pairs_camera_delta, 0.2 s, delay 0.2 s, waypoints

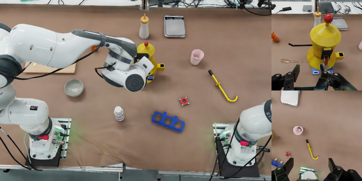R 538 -390 969, 1 52 85, 99 -15 8, 84. L 5 -118 1092, 2 -28 96, 100 3 -1, 51. Camera 1158, -1 -44 -90

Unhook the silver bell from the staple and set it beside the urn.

L: position x=+29 y=+15 z=+4 rotation rx=+1.7 ry=+0.3 rz=-0.3 grip=-1
